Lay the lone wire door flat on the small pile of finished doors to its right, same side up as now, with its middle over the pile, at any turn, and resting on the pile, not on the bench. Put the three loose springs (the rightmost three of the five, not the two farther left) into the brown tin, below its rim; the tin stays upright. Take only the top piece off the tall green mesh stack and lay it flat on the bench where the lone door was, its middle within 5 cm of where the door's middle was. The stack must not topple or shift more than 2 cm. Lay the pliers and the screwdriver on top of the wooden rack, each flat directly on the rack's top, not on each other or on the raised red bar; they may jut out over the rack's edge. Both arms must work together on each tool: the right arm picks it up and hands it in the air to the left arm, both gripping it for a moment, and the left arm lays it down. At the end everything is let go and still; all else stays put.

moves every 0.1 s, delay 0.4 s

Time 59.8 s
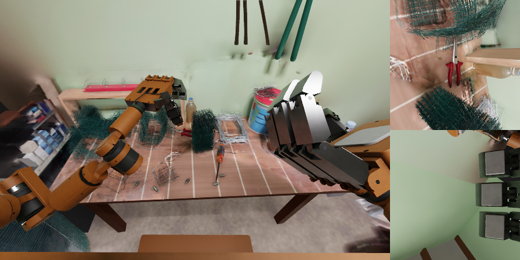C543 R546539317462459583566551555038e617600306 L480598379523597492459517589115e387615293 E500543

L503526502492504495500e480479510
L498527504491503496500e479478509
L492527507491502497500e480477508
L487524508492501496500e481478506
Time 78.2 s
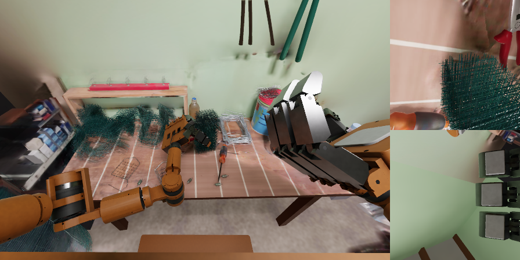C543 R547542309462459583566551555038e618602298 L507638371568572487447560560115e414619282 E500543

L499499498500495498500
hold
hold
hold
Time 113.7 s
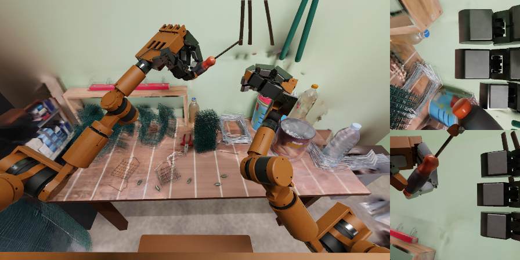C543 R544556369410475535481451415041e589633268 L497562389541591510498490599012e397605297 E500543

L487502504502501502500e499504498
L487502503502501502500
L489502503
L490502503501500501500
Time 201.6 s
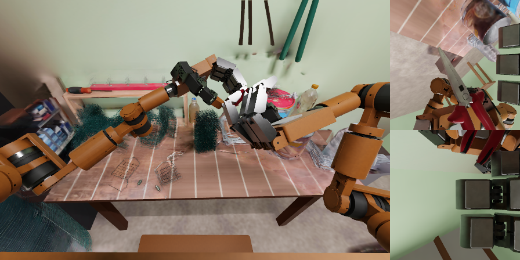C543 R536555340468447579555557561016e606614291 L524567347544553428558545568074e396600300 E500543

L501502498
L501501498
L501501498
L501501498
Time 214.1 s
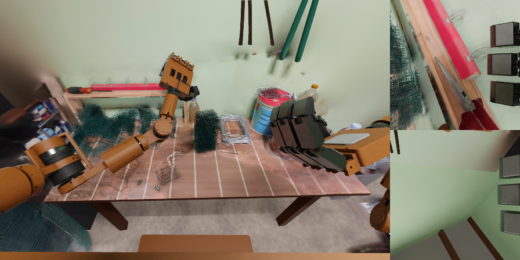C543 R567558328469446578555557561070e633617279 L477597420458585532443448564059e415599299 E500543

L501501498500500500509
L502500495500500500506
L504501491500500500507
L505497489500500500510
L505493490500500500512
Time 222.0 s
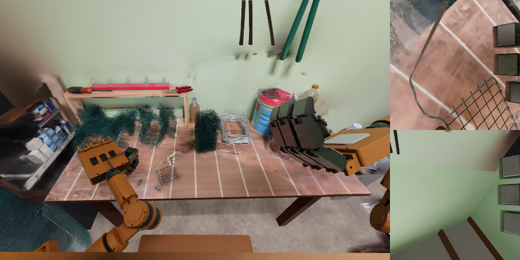C543 R567558328469446578555557561070e633617279 L422643334502599489400502500067e410639241 E500543

L569489493504510503500e531480530
L540490497504505503500e520486519
L514495499e509494508
L502499500
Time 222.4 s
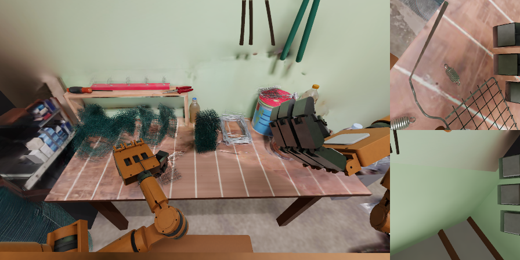C543 R567558328469446578555557561070e633617279 L455646334504599486401506515067e420635252 E500543

hold
hold
hold
L500505500
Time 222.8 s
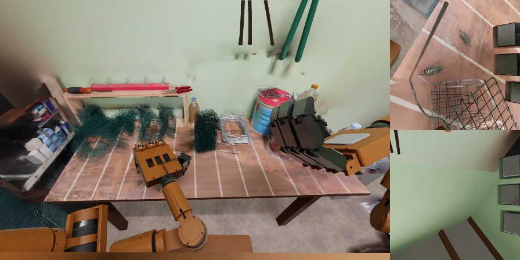C543 R567558328469446578555557561070e633617279 L470643332500599490402503522067e429630259 E500543

L500511500
L499512500
L499509499
L500506499
L500503500500500500520
L500500500500500500520
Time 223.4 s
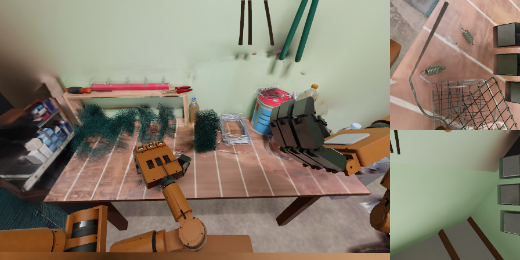C543 R567558328469446578555557561070e633617279 L470645332500599490402503522067e428630259 E500543

L501499500500500500511
L500499500500500500508
L500493500500500500505e499497507
L500487500500500500505e500496509
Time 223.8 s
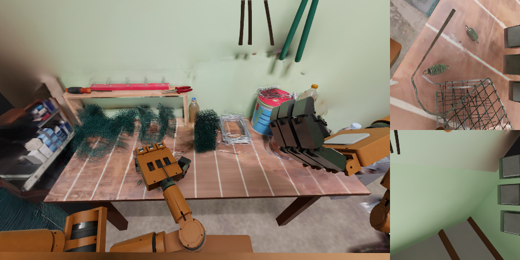C543 R567558328469446578555557561070e633617279 L469648332500599490402503522085e428630258 E500543

L500487501
L500488501500500500505
L500486501500500500505
L501485502
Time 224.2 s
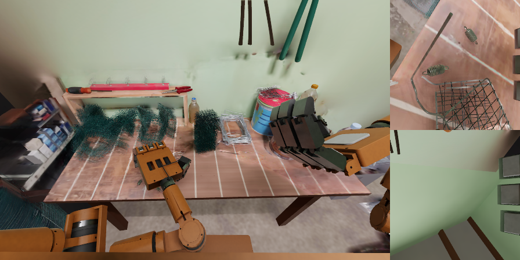C543 R567558328469446578555557561070e633617279 L469646332500599489402502522097e428630259 E500543

L501486502
L500486502
L500489501
L500495501
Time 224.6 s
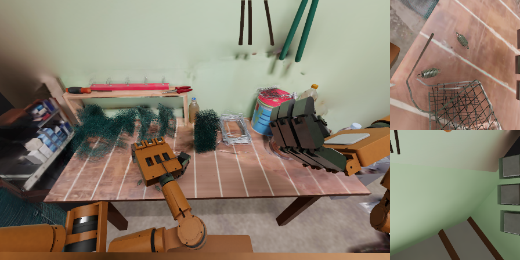C543 R567558328469446578555557561070e633617279 L469641332499599490403502522101e428629262 E500543

Le498498505
Le499498505
hold
hold
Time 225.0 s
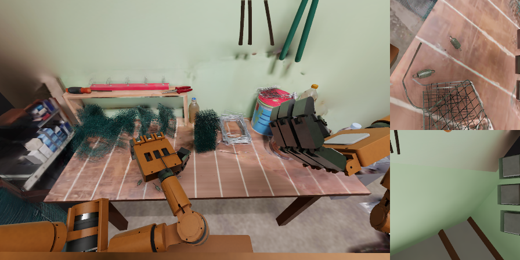C543 R567558328469446578555557561070e633617279 L469636333499599490403502522101e429628263 E500543

hold
L500490505500501499500e499497507
L499466516499503497500e499488523
L499438525499507496500e498477539
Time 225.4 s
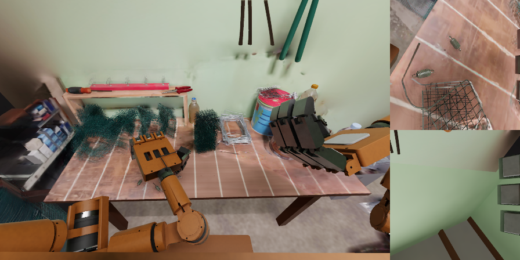C543 R567558328469446578555557561070e633617279 L469635333500599490402502522101e429626265 E500543

L501422525501511496500e497469545
L502423519504512497500e497468540
L502448510504509498500e498478526
L501479503502504499500e499490510
L500496500
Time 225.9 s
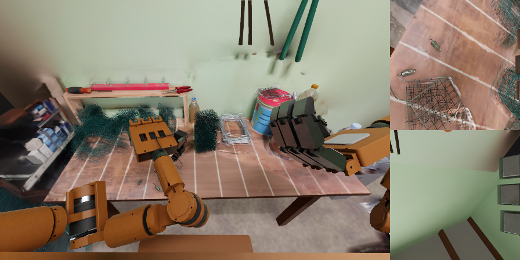C543 R567558328469446578555557561070e633617279 L469617340503599488405506529101e429621275 E500543

hold
hold
hold
L506498505500502502500e501496503
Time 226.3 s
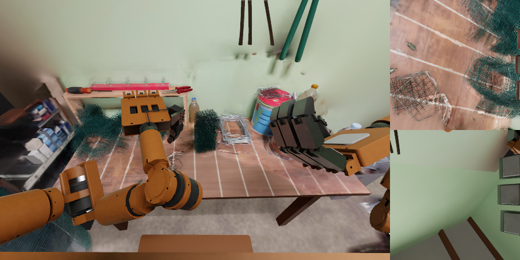C543 R567558328469446578555557561070e633617279 L470599344504600492408507539101e428613285 E500543

L523494518501508505500e503488509
L543490532502515509500e504479517
L558490541502519511500e506469522
L565493544500521511500e507462524
L563496543498521510500e507459523
L556497538497519507500e507459520
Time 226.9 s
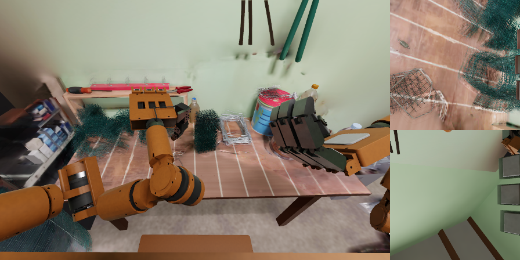C543 R567558328469446578555557561070e633617279 L476598350497600492411501546101e428609288 E500543

L546498531496516505500e506462515
L532498524496511503500e505470510
L518497514498506501500e503481506
L507498505e501493502
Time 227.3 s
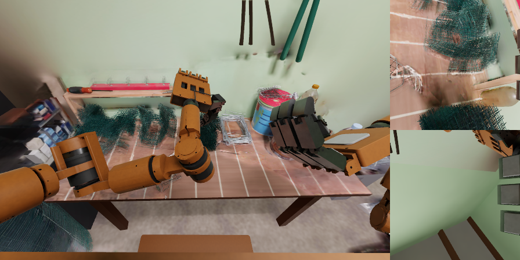C543 R567558328469446578555557561070e633617279 L502596368480598494430490571101e431594297 E500543

hold
hold
hold
hold
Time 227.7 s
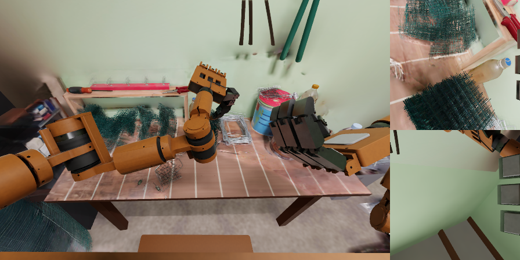C543 R567558328469446578555557561070e633617279 L514595377476597493441491580101e433583301 E500543

L496504499
L492508497
L491509497e497521493
L493507498e501524490
L496508499
L497509499
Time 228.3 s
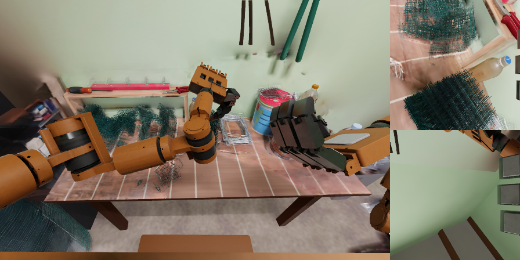C543 R567558328469446578555557561070e633617279 L514596376476597493442491581101e432584301 E500543

L498509500e502513493
L499508500e503514492
L499505499
L499502499500500500488
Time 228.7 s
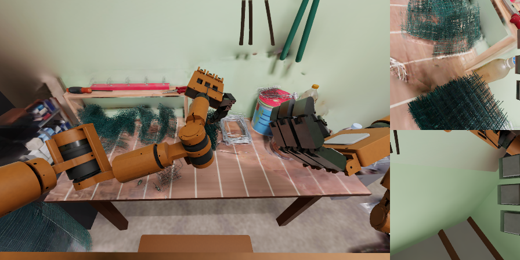C543 R567558328469446578555557561070e633617279 L511600375476597493442491581101e431591298 E500543

L500502500500500500488
L500502500500500500480
L500500500500500500478
hold
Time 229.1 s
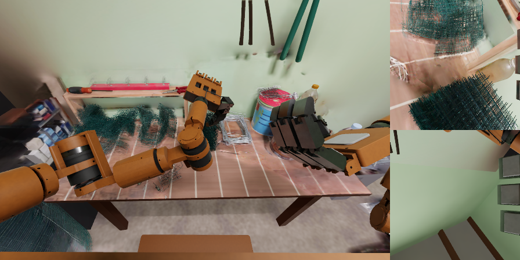C543 R567558328469446578555557561070e633617279 L510603375476597493442491581094e431595296 E500543

hold
hold
hold
hold
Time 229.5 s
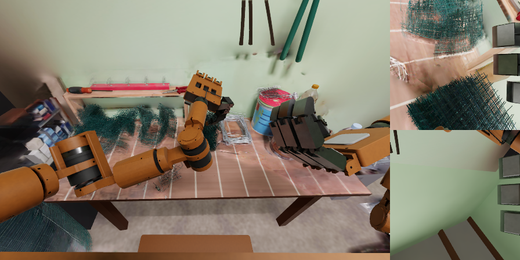C543 R567558328469446578555557561070e633617279 L511603375476597494442491581066e431595296 E500543

hold
hold
hold
hold
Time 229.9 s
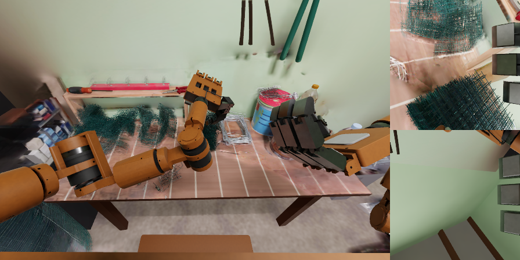C543 R567558328469446578555557561070e633617279 L511603375476597494442491581065e431595296 E500543

L500494500
L500488500
L500486500
L500485500e507499498
L500490500e506502496
L501497500
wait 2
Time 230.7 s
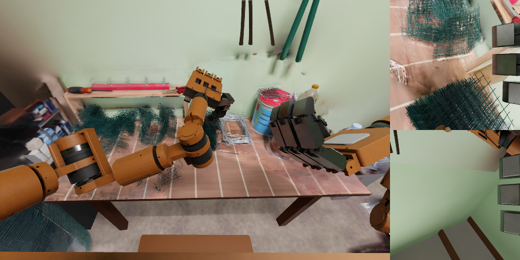C543 R567558328469446578555557561070e633617279 L510599375475597493442491581065e432594297 E500543

hold
L495499499500498499500e500502499
L480498498501493498500e498509496
L459496495501486497500e496517492
L439496490501480496500e495523488
L422499482500474494500e493528484
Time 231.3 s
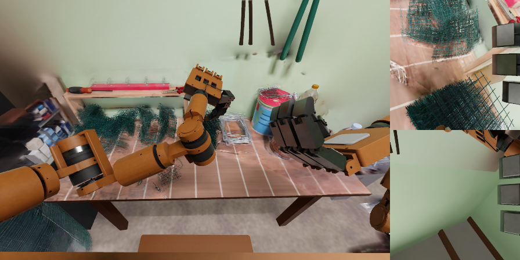C543 R567558328469446578555557561070e633617279 L510597375476597493441491580065e433595296 E500543

L408504473499469491500e492531481
L400512462497466489500e491532478
L399520450496464488500e491531476
L407526440495464487500e491529475
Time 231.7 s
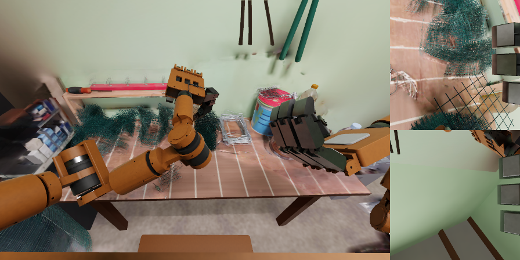C543 R567558328469446578555557561070e633617279 L490595371484598490424494564065e431602292 E500543

L421529437494466487500e492525476
L438528441494471489500e494520479
L458523452495478491500e495515483
L477514470498487494500e497509490
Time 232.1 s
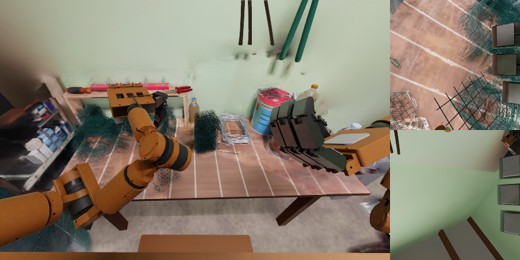C543 R567558328469446578555557561070e633617279 L448600353508598483402511518065e428615283 E500543

L492505489500495498500e498504496
L499501498
hold
hold
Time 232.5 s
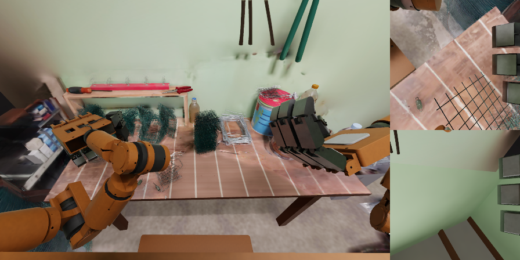C543 R567558328469446578555557561070e633617279 L425611330529594482406525479065e425623275 E500543

hold
L498507504500502503500e492504498
L495526513500506512500e473514490
L492552518499510520500e453522480
L489572513497513522500e443523474
L487575503495514520500e445517473
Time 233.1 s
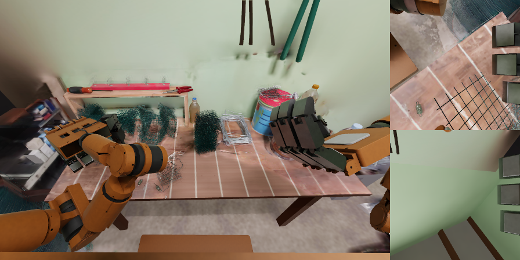C543 R567558328469446578555557561070e633617279 L423611329531594483406527477065e425624274 E500543

L489555497495510513500e463509481
L494523497497504505500e485503492
L499503499
hold
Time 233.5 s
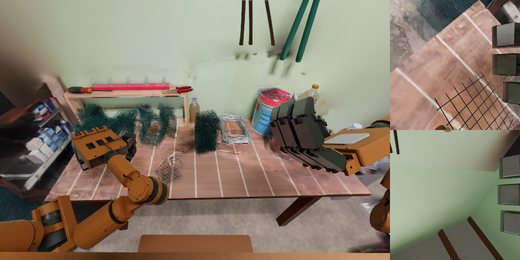C543 R567558328469446578555557561070e633617279 L420635335501598480400500493066e407632266 E500543

hold
hold
hold
L498505499504501497530
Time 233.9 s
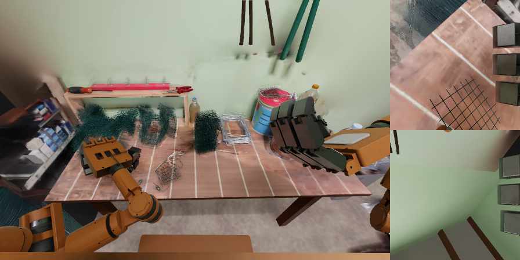C543 R567558328469446578555557561070e633617279 L417645335492597476400492499065e398634261 E500543

L496510499508502494530
L495511498507503495507
L497511498503502498500
L498510499
L499508500
L499507500
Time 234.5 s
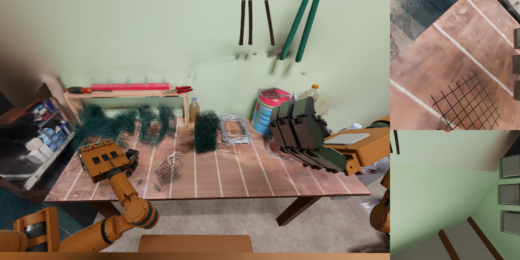C543 R567558328469446578555557561070e633617279 L418647335497598483400497500096e395635259 E500543

L500505500
L500505499500500500491
L500505499500500499491
L500505500500500500493
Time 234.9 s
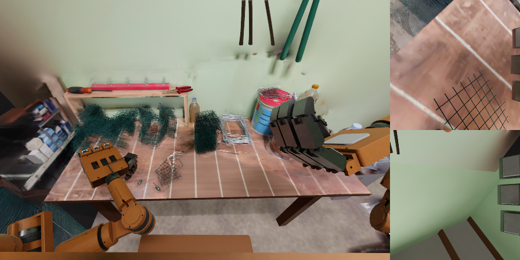C543 R567558328469446578555557561070e633617279 L416652334499599486400499501094e392635256 E500543

L500504500500500500492
L500502499499500500492
L499501499499500500489
L499502499
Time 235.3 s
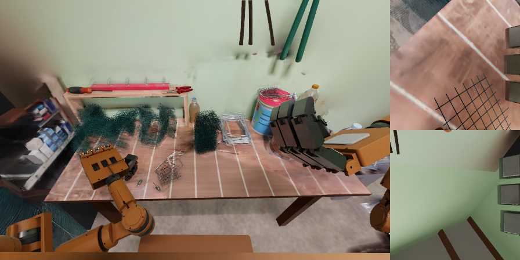C543 R567558328469446578555557561070e633617279 L417653334499599487400500501079e391636255 E500543

hold
L500501500
hold
L500495499
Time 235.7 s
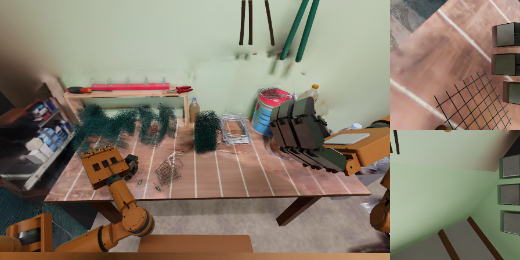C543 R567558328469446578555557561070e633617279 L417653334500599487400500502065e391636255 E500543

L499489499
L499487500
L500491500
L501497500
hold
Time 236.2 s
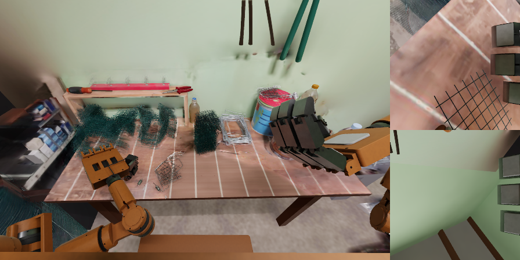C543 R567558328469446578555557561070e633617279 L417653334499599486400499502064e391636255 E500543

hold
hold
L497499496503503499530
L494498492505507499530
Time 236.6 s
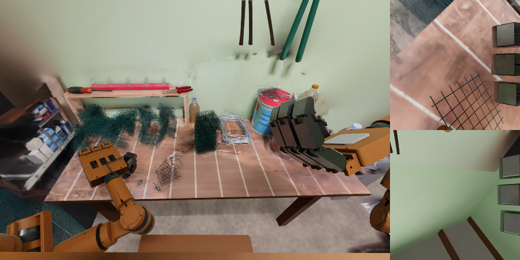C543 R567558328469446578555557561070e633617279 L416650334499599486400499502064e390635256 E500543

L495499493503505500506
L498505498
L500509500
L500509499
L500508500
L500507500
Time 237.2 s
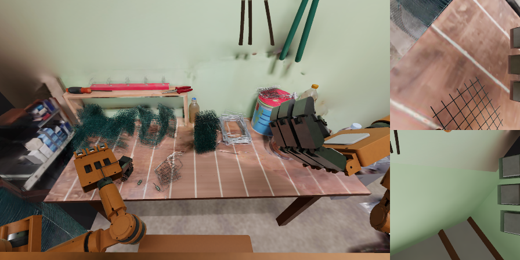C543 R567558328469446578555557561070e633617279 L414650332499600490400500507092e385635253 E500543

L500506500500500500494
L500506500499500500493
L500506497
L499505497499499500495
